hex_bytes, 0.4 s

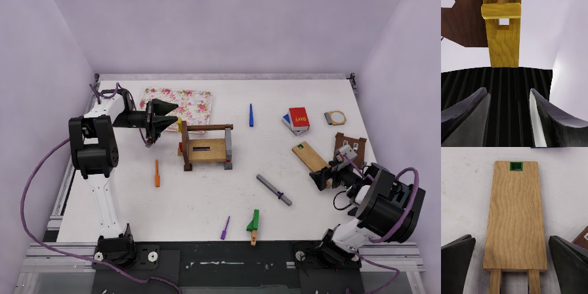R 363 918 483, -49 33 80, 85 1 52, 81. L -144 739 583, 99 11 4, -4 3 100, 47. Camera 952, 0 85 53, 100 0 0

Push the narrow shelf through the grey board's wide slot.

7F87FA811800800800117800800800800800800749
